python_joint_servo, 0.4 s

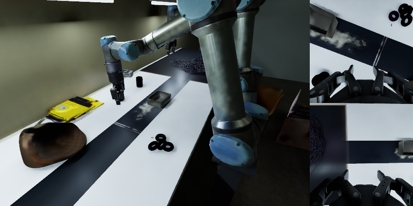R joints 69 -79 93 -104 -90 -20, 570 -342 232, 0 0 -100, 1 100 0, 87. L joints 78 -68 97 -115 -92 -32, 596 263 104, -8 -1 -100, -36 93 2, 64. Camera 67 858 536, 41 -76 -50, -88 -47 0
right.servo_j([1.201, -1.386, 1.620, -1.819, -1.577, -0.355])
right.gripper.move(0.087)
left.servo_j([1.366, -1.186, 1.689, -2.009, -1.598, -0.564])
left.gripper.move(0.064)

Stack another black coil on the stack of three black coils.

right.gripper.move(0.088)
left.servo_j([1.554, -1.477, 2.121, -2.064, -1.617, -0.608])
